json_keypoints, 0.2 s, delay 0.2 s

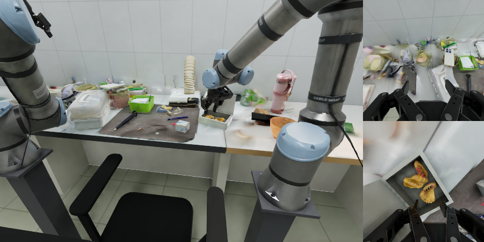R 440 -257 55, 16 12 -98, -56 83 1, 55. L 374 556 423, 50 2 -87, -2 -100 -3, 88. Camera -445 -232 484, 86 13 -49, 15 -99 0
{"right": {"points": [421.2, -270.9, 172.6, 461.3, -287.4, 54.6, 419.5, -225.6, 55.4]}, "left": {"points": [314.2, 553.7, 527.0, 372.7, 501.9, 421.2, 374.7, 609.5, 424.5]}}

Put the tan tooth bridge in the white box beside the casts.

{"right": {"points": [370.4, -170.2, 235.1, 400.9, -183.2, 117.2, 383.1, -137.9, 117.7]}}
